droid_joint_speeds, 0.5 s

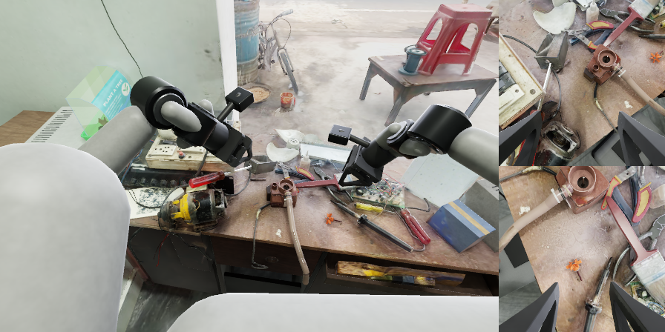R joints -20 61 -24 -132 11 61 -51, 485 -176 187, 21 34 -92, 89 -45 3, 44. L joints -18 46 -15 -138 60 75 6, 493 91 264, 46 -44 -77, -68 -73 0, 65. Torso joints 707. Base. Camera 64 61 639, 71 0 -71, 1 -100 1

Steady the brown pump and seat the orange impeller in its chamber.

[-0.22, -0.10, -0.45, 0.20, -0.42, -0.08, -0.18, 0.50, -0.39, -0.15, -0.58, 0.39, -0.43, -0.24, -0.39, 0.28, 0.000, 0.000, 0.000, 0.000]
